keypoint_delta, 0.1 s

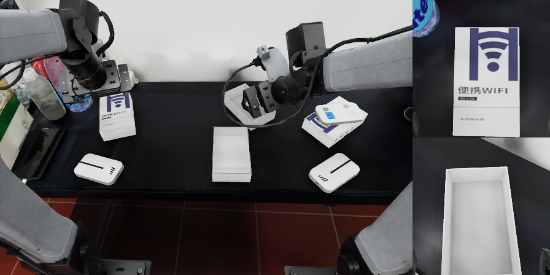R 120 433 493, -34 72 60, 87 1 49, 98. L -264 397 485, -16 88 45, 96 3 28, 97. Camera 519, -3 76 65, 100 4 0

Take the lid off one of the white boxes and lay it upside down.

R500500500496500498503500502 L495512513514496501503502507
